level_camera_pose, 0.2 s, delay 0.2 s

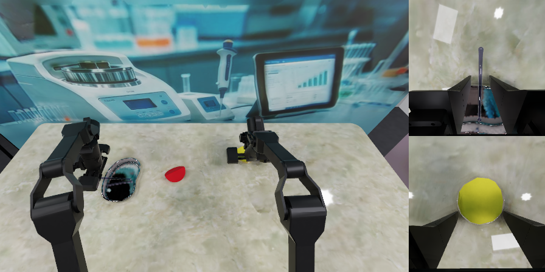R 177 684 524, -3 91 42, 100 1 5, 86. L -396 666 426, -18 98 -2, -7 1 100, 33. Camera 701, 0 72 69, 100 0 0
R544671381497591542600501505086 L401667357482598498493501600033

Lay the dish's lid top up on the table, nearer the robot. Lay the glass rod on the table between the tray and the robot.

R544671381497591542600501505075 L401667357482598498493500600023
